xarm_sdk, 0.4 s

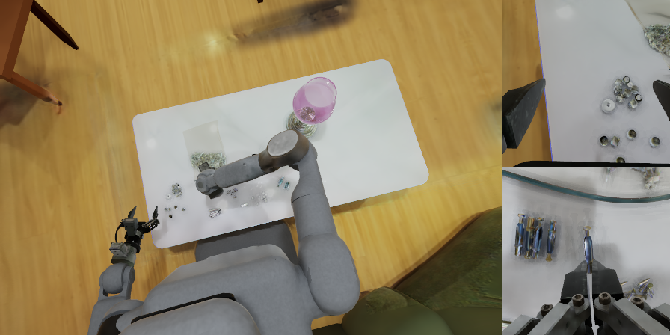R 318 31 33, 1 0 -100, 29 -96 1, 7. L 294 335 183, 78 -20 -59, -24 -97 2, 88. Camera 193 -97 1232, 15 -3 -99, -23 -97 0
right.set_servo_cartesian([317.5, 31.4, 32.5, 179.7, -0.2, 17.0])
right.set_gripper_position(66)
left.set_servo_cartesian([294.1, 334.7, 182.8, 178.0, -53.6, -12.2])
left.set_gripper_position(850)

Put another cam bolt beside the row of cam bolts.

right.set_servo_cartesian([313.4, 47.3, 26.8, 180.1, -0.1, 10.2])
right.set_gripper_position(6)
